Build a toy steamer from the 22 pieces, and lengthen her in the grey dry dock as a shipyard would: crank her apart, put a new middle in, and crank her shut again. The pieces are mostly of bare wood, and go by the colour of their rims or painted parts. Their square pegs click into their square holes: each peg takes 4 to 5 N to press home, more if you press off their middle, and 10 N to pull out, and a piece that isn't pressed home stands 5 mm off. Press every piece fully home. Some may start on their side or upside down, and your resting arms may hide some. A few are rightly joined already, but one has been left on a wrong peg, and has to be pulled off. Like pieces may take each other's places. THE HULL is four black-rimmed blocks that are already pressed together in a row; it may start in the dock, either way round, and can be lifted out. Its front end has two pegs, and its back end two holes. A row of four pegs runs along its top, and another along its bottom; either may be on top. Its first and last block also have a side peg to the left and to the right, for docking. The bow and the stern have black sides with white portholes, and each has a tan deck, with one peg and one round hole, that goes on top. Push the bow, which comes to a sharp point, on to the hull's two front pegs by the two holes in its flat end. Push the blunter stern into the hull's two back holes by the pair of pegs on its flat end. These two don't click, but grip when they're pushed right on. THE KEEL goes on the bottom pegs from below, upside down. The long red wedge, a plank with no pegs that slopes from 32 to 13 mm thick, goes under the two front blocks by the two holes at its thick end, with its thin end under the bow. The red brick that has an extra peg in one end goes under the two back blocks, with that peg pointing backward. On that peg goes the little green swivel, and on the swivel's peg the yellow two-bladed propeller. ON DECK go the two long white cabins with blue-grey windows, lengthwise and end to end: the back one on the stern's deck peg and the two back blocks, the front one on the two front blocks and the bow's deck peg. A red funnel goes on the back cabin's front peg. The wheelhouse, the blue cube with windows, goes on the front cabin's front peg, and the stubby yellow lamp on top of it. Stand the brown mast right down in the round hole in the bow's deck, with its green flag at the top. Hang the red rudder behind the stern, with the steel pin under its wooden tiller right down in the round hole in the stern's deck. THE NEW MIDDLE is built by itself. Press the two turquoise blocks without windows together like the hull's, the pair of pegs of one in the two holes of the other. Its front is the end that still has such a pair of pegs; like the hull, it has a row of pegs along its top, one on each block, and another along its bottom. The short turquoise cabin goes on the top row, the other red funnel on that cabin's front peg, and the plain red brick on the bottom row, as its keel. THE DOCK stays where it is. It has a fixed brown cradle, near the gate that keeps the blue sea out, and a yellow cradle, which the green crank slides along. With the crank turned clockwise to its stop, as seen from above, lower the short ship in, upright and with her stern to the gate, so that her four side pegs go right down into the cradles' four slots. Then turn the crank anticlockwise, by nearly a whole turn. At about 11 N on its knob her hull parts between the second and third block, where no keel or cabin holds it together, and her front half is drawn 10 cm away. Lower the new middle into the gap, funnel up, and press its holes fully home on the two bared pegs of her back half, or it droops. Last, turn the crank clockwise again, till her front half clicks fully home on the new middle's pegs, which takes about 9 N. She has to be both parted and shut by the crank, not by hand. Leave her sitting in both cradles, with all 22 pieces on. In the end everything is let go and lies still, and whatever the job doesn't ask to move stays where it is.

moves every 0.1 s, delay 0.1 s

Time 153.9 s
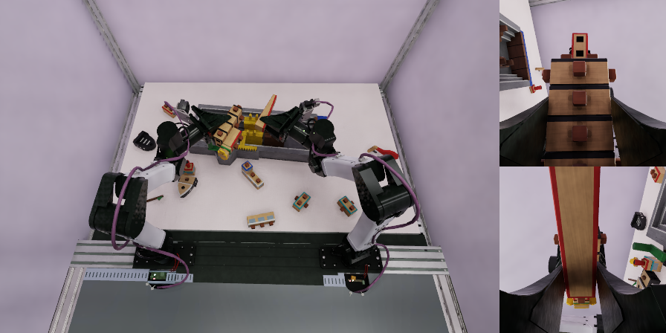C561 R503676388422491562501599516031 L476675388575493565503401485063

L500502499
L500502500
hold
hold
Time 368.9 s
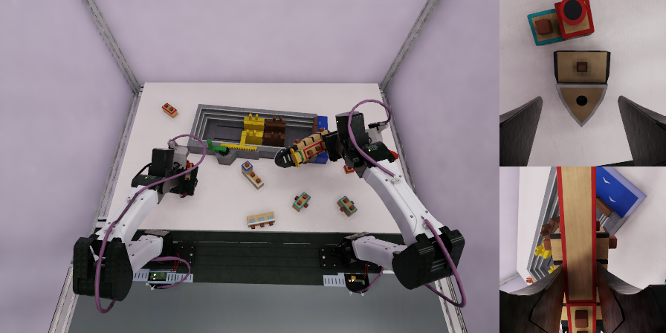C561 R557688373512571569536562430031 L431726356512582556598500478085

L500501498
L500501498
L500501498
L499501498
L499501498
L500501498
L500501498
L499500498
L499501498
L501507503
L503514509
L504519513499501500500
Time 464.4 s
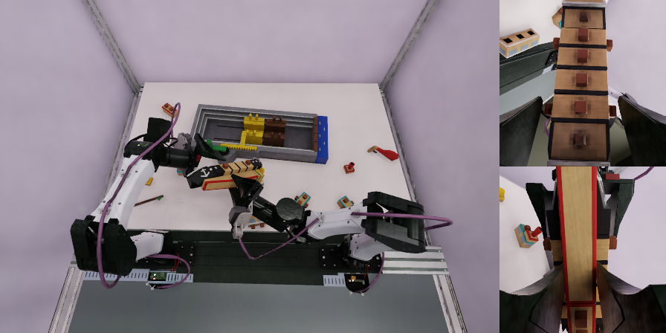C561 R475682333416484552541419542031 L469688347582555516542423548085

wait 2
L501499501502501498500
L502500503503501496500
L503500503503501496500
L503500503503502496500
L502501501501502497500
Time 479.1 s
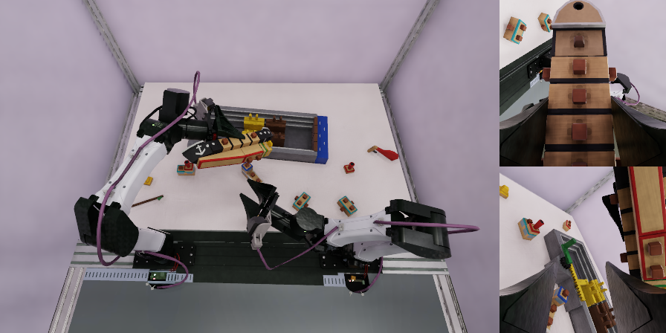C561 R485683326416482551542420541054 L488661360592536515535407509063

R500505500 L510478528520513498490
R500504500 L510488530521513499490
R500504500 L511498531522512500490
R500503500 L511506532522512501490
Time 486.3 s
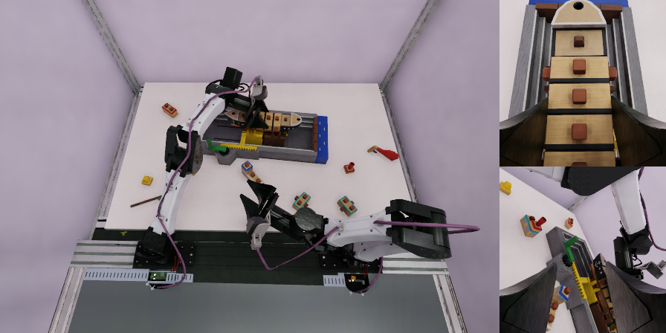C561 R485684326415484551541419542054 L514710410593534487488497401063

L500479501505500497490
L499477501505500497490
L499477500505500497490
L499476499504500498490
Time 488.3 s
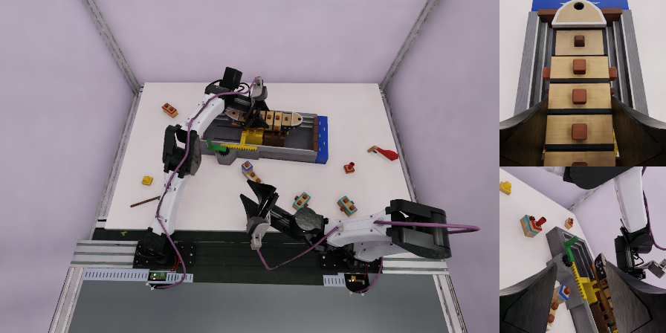C561 R485684326415484551541419542054 L514704410594533489487502401063

hold
L501502500
L501502500
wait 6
L500507500498500500490
L500513501
L500514501497500501490
L501516500497500501490
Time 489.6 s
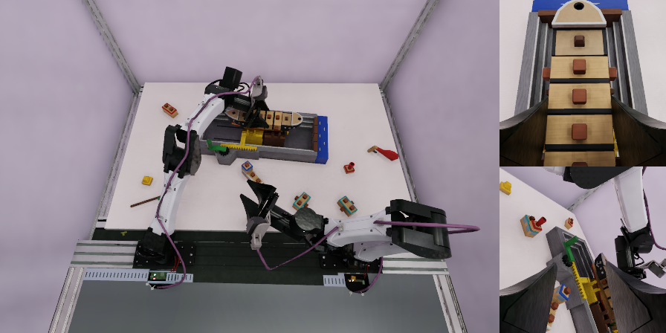C561 R485684326415484551541419542054 L514704410594533489487502401063

L501517500496500501490
L500519500496500501490
L500519500496500501490
L500519500497500501490
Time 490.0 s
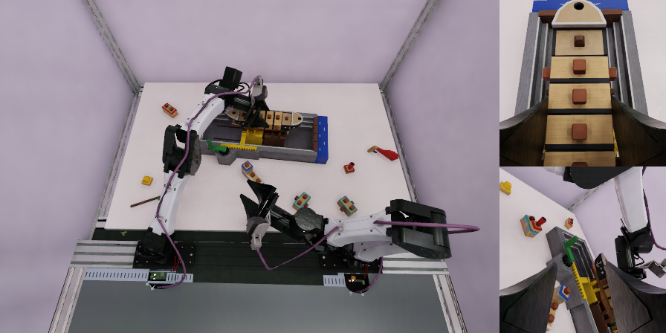C561 R485684326415484551541419542054 L514704410594533489488502401063

L501519500
L500519501498500500490
L500522501
L500525500
L501524500
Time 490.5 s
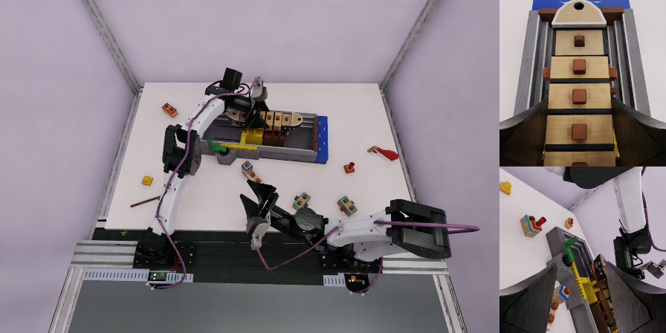C561 R485684326415484551541419542054 L514707410594533489488502401063

L501523500
L501523501
L500525500
L500523500
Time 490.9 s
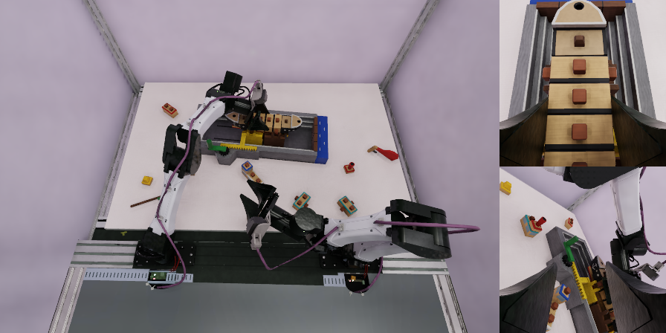C561 R485684326415484551541419542054 L514710410594533489488502401063

L500522500
L500519500
L500518500
L500518499
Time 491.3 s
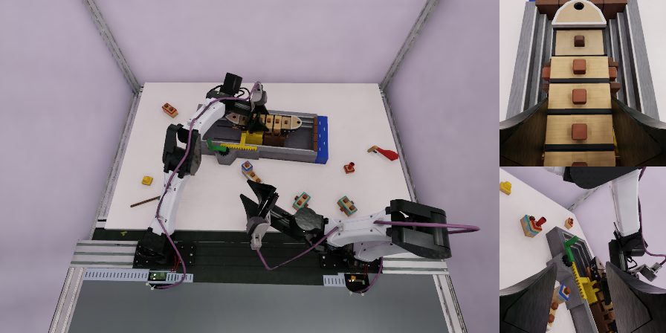C561 R485684326415484551541419542054 L515711410594533489488502401063

L500517499
L500517499
L500517499
L500517499
L500517499
L500517499
L500517499
L500516499
L500514499
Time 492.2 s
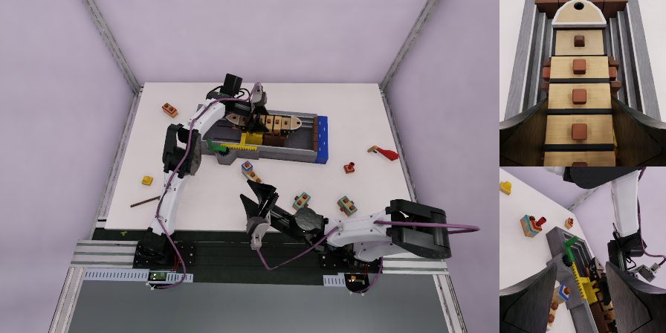C561 R485684326415484551541419542054 L514712410594533489488502401063

L500512499
L500509499
L500506499
L500506499
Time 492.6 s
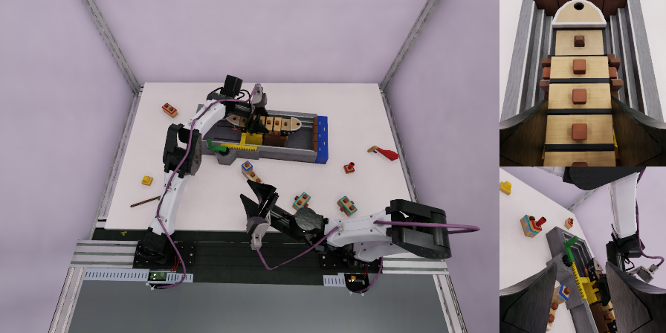C561 R485684326415484551541419542054 L515713410594533489488501401063

L500506499
L500506500
L500506500
L500506500
L500505500
L499505500
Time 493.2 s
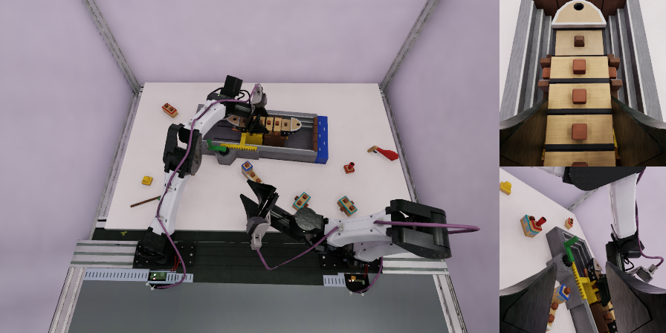C561 R485684326415484551541419542054 L515714410594532489488501401063

L499505500
L500505500
L500505500
L500505500
L500505500
L500505500
L500505500
L500503500
L500501500
hold
L500500500
L499500500
L498498500
L492493501500500500514
L488487501500500500510
L481479501500500500523
L473473503500499501513
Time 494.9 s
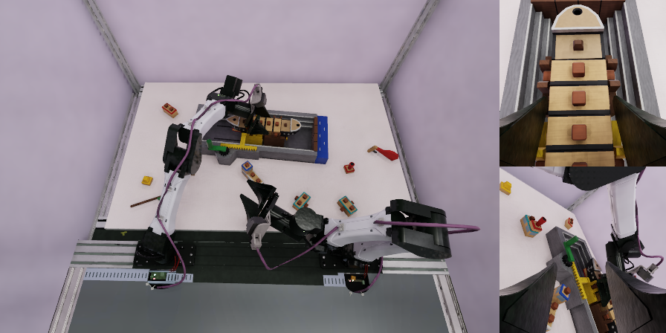C561 R485684326415484551541419542054 L514712410594530487486501401076

L473475504500498502510
L476478501499498503500
L484486497498499504500
L490491495498499504500
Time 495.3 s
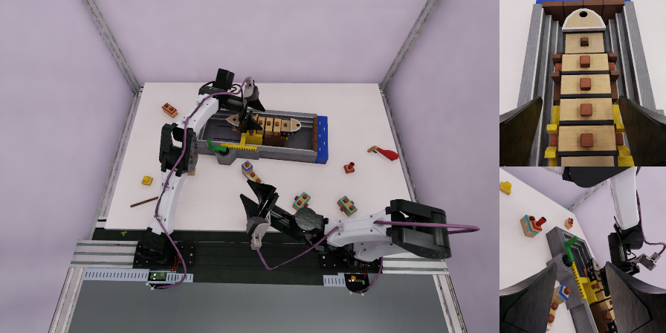C561 R485684326415484551541419542054 L508706412595529488487503401085

L493495495498499504500
L493501495498499504500
L494501496498499504500
L494500497498499504500
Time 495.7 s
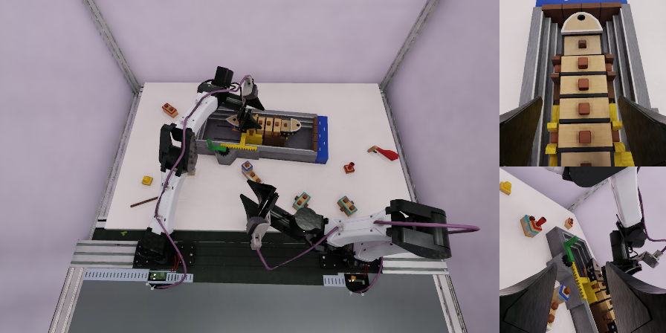C561 R485684326415484551541419542054 L508705412595529488486503401085

L494500497498498504500
L494499498498498503500
L494501498498498503500
L494501498498498503500
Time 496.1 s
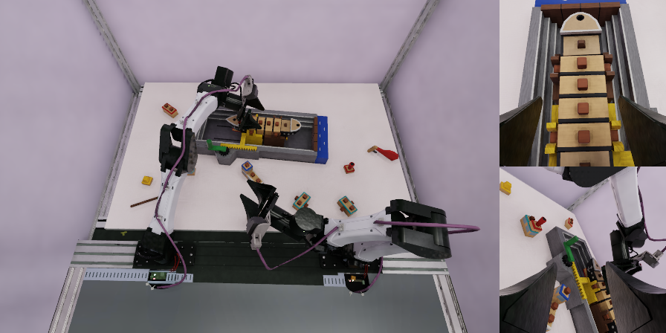C561 R485684326415484551541419542054 L508704412595530488486503401085

L494501498498498504500
L494501497498498504500
L494501497498498504500
L494501497497498504500
L494502497497498504500
R504501505496503501500 L494501497497498504500
R507501510491507501500 L494501497497498504500
R512501518485511502500 L494501497497498504500
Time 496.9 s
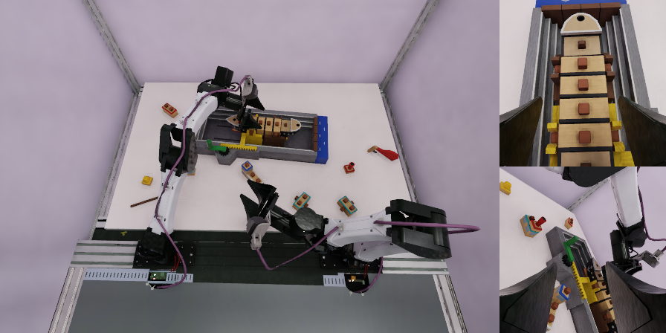C561 R486684327416484552542420543054 L508704412595529488486503401085

R516502523481515502500 L494501497497498504500
R518502528479517502500 L494501497497498504500
R521505531477518501500 L494501498498498503500
R524510532476518500500 L495500500499498503500
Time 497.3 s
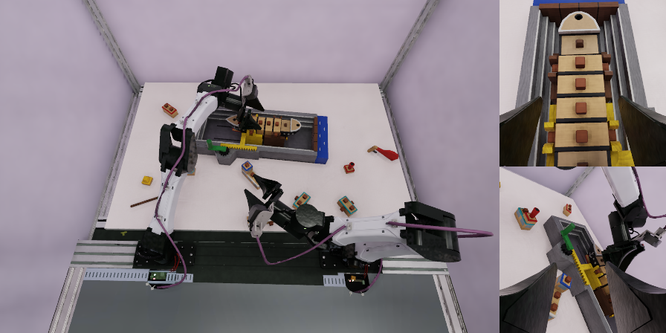C561 R490681333425490565552430549054 L508705411594530487486500401085

R527512531475518500500 L496499501501498502500
R529513529475518500500 L496499502501498502500
R532513528475518500500 L496499502501498502500
R535513526475517499500 L496499502501498502500
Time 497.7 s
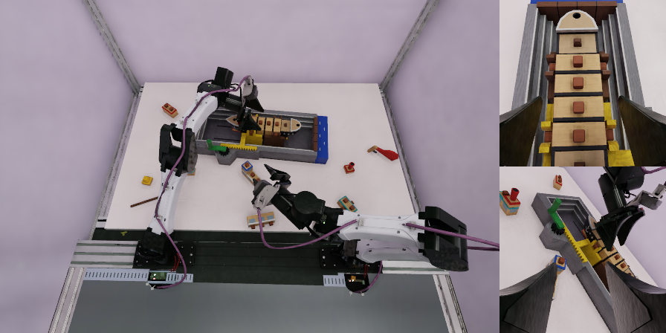C561 R498681343437502578563443552054 L507705410594530487486500401085

R539514525474517499500 L496499502501498502500
R542514523474517499500 L496499502501498502500
R544514519474516500500 L496499502501498502500
R545515514474514500500 L496495492504501505482
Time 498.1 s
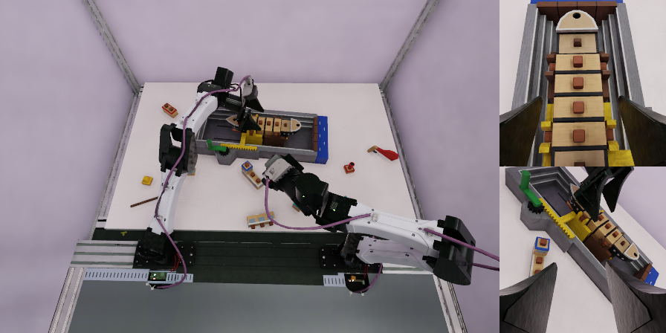C561 R511681352453518587575456549054 L507705411594530487486500401085

R546515511474513500500 L496491481507505507482
R533514504479509500500 L497489480507505507487
R533513501480508500500 L499486470509509508500
R535513499479508500500 L500485462512512510500
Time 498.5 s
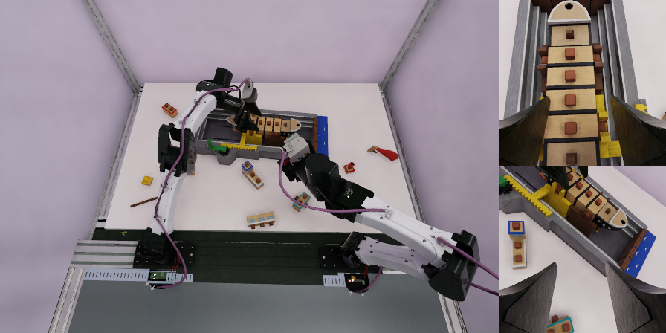C561 R523683357465533588583466545054 L505705407592537486484502401068

R531509499482507500500 L502489463510511509500
R536505499482509501500 L503494457511513511500
R536506495481509502500 L501500454511514512500
R531507494483507502500 L499505462509512511500
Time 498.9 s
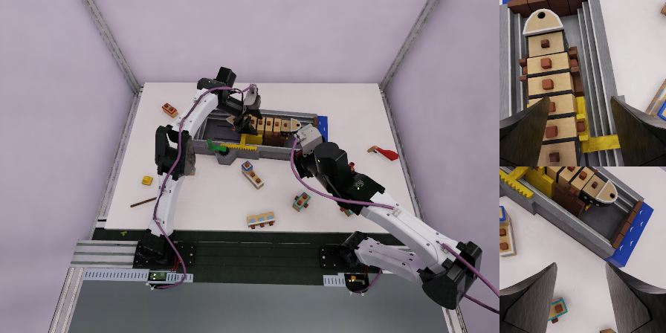C561 R534684359474546585587474541054 L505702396586546480473511404068

R537506493482509502500 L499507460510513512500
R536507489480508502500 L499509459511514513500
R530505489483506502500 L498509464510512511500
R534505488481508502500 L499507461511513512500
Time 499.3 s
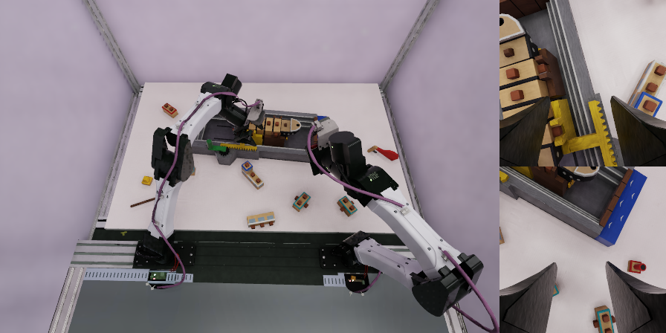C561 R548684360484556581593481531054 L504704384578557475460515410068

R534510485479508502500 L498507459513514512500
R527510486481506502500 L498507467511512511500
R530509484480508502500 L499507464512513511500
R529509481479508503500 L499508464513514512500
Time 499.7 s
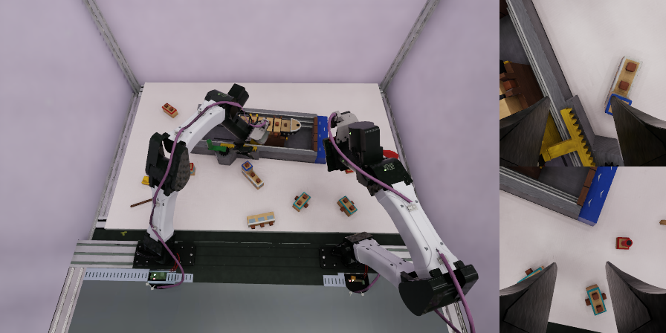C561 R558685359491566574596487523054 L504705372569567472448519417068

R523506483482506503500 L497511469510511511500
R525506483483506502500 L499509467511513511500
R520507480483504503500 L499508466513513511500
R515505483485503502500 L498509471510511510500
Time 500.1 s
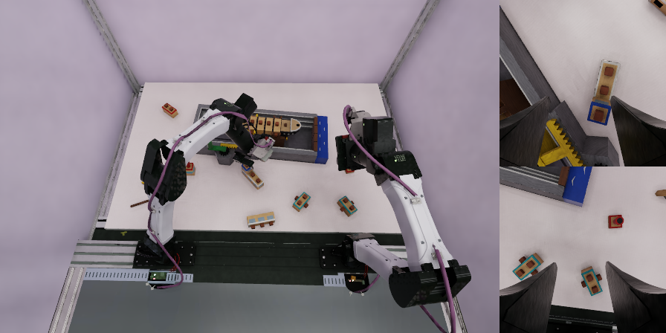C561 R567686356496576565599493514054 L503708361558576471436520425068

R512504486488502502500 L498508467512512511500
R506504487490500501500 L499507467513513511500
R503503489492499501500 L497510472511511511500
R502502492493499501500 L498509469511512512500
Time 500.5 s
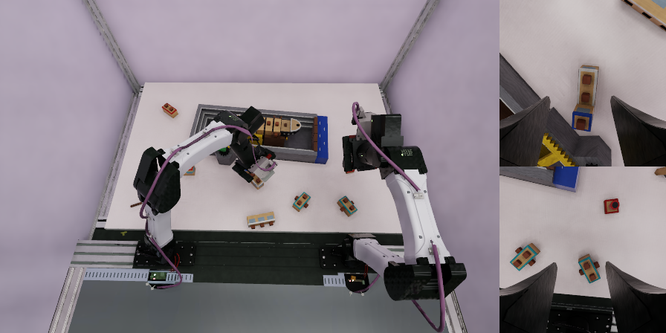C561 R571686354498580560599495510054 L502710348546584472425519436068

R500501494495498501500 L498510468513512512500
R499501495496498501500 L496511474510510511500
R500501495496498501500 L496510469511511512500
R500501495496498500500 L497508469512511512500
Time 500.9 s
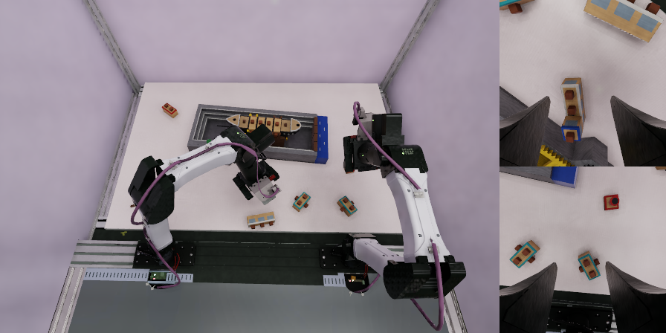C561 R571687353498581559599496510054 L502712338535591476416518448068

R500501495496498500500 L495509474510509511500
R500501495496498500500 L496510469511510512500
R500501496496498500500 L495510468512510513500
R500500496496498500500 L493511475511507512500
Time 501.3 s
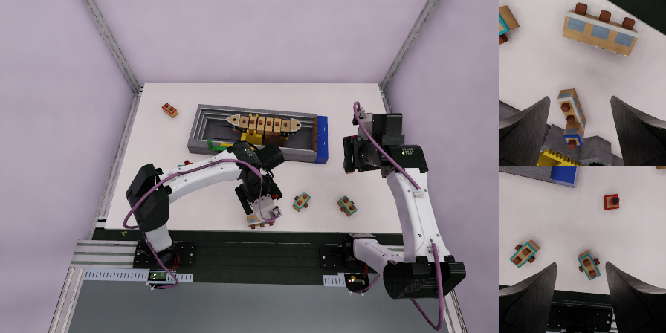C561 R571687353498581559599496510054 L501715328523596481409514461068

R500500496496498500500 L494513472511508512500
R500500496497498500500 L494514476511506511500
R500500495497498500500 L493515477511506512500
R500500495497498500500 L496511484508504508500
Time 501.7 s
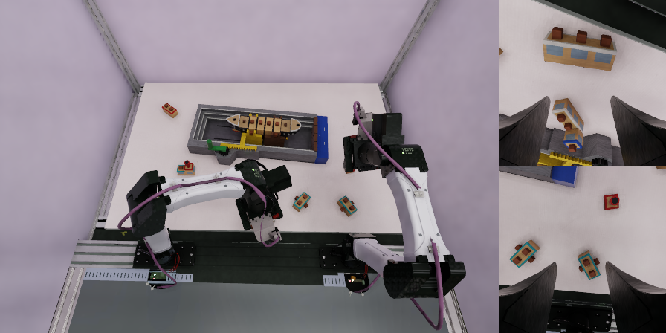C561 R571687353498581558599496510054 L499718318512599488404508473068

R500500495497498500500 L497510488507503507500
R500501495497498500500 L496512491506502507500
R500501495497498500500 L495514490506502507500
R500500496497498501500 L496514488506503507500
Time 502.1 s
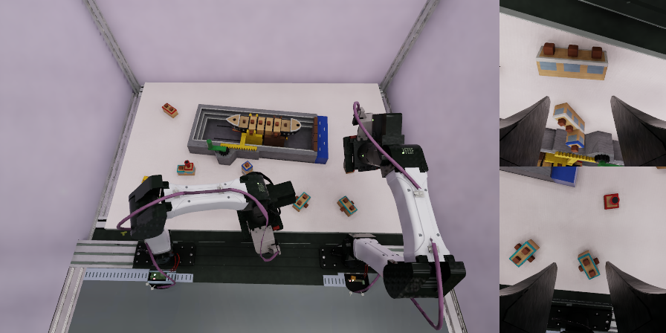C561 R571687353498581558599495511054 L499720314508599493403506477068

R499500497497498501500 L496514491505502506500
R499500497497499501500 L497513493505501506500
R499500497 L497514494504501506500
R499500497 L498514493504502506500
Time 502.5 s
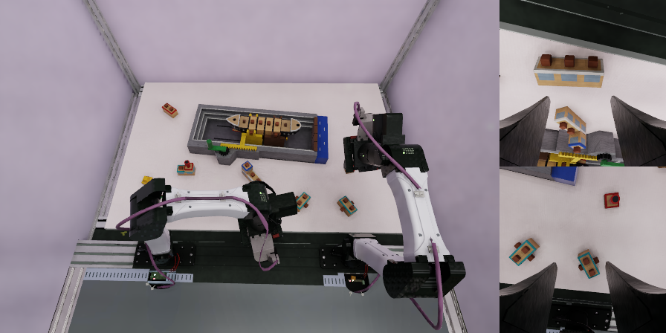C561 R571687353497582558599496511054 L499721312506600496402505480068

R499500497 L497515493504502507500
R499500498 L496515496503501506500
R499500498 L496514498503500506500
R499500498 L496513500502499506500
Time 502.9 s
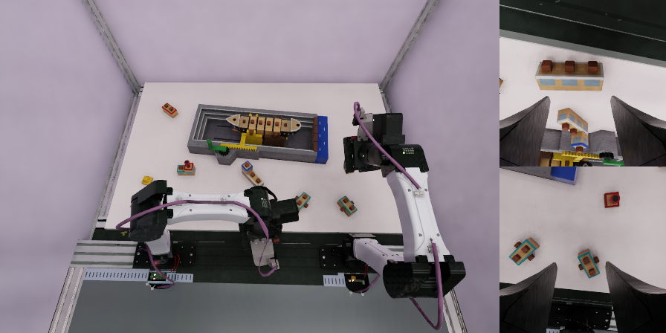C561 R571687353497582557599496511054 L499722310505600498402504482068

R499500498 L497512500502499505500
R499500498 L497511499502500505500
R499500498 L497511499502500505500
R500501498 L497511499501500505500
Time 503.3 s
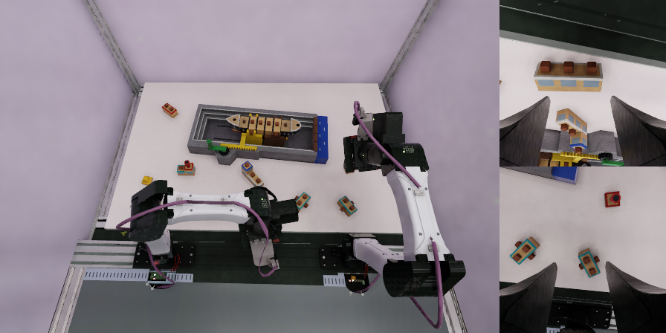C561 R571687353497582556599496511054 L499722310505600498402504482068

R500501498 L497511499501500505500
L497511499501500505500
L497511499502500505500
L497511500502500505500
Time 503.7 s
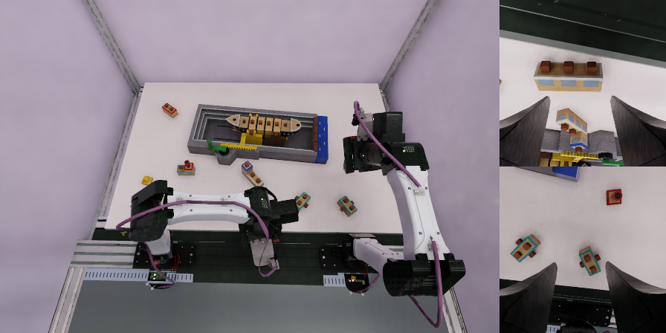C561 R571687352496583556599497512054 L499722310505600498402505482068

L497511500502500505500
L497511499501500505500
L498518500501500505500
L499524501501500505500
L499528502502500505500
L499525502502501505500
L499521502502501504500
L500519502502501504500
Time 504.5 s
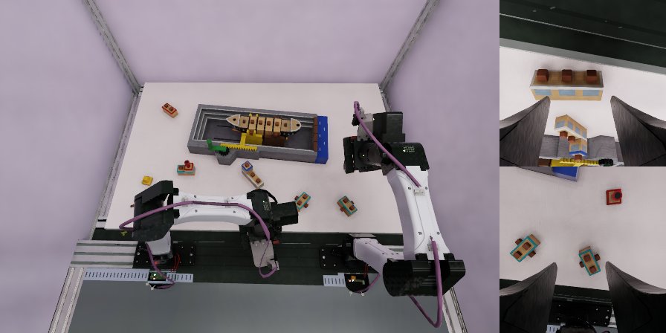C561 R571687352496583556599497512054 L499727310504600498402504482068

L500520502501501504500
L499521502501501504500
L498522502501501505500
L498520502502501505500
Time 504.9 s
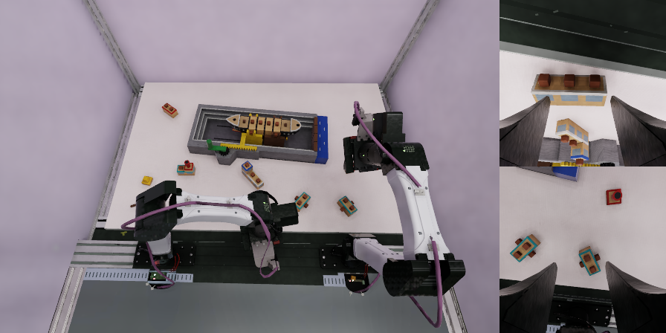C561 R571687352496583556599497512054 L499729310505600498402504482068

L499518502502501505500
L498515502502501504500
L496513501501501504500
L496512501501501505500
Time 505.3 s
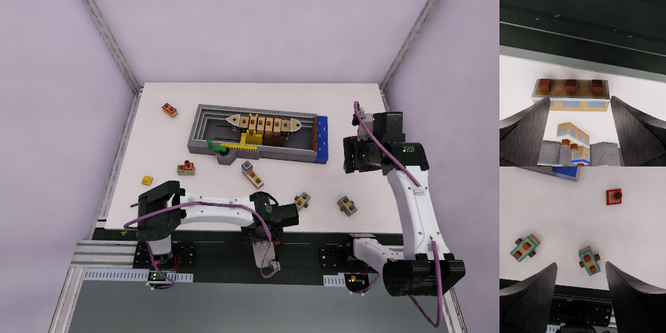C561 R571687352496583556599497512054 L500731310505600498402504482068

L496511501501501505500
L496510501502501505500
L496510502502501505500
L496511502501501505500
L496510501501501505500
L496510501501501505500
L496510501502501505500
L496510501502501505500
L496510502501501505500
L496511501501501505500
L496510501501501505500
L496510501502501505500
L496510501502501505500
L496510502501501505500
L496514501501501505500
L496517501501501505500
L496517501502501505500
L496519501501501505500
